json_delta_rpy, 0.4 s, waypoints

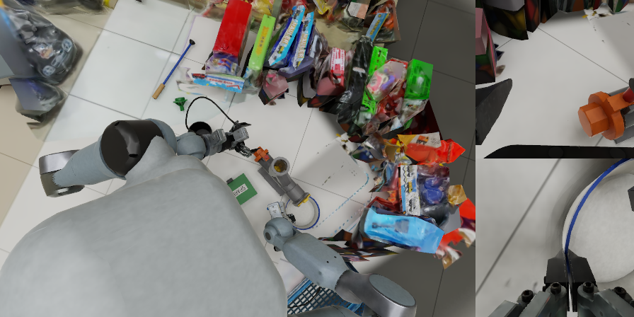R 260 -153 41, 30 -7 -95, 93 -22 30, 3. L 298 206 234, 81 -15 -57, -17 -98 1, 101. Camera 109 29 1191, 8 14 -99, 86 -51 0

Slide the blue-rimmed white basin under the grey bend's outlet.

{"right": {"position": {"x": 20.0, "y": -8.7, "z": 0.1}, "rotation": {"roll": -0.3, "pitch": -0.7, "yaw": 6.2}, "grip": 0.00}}
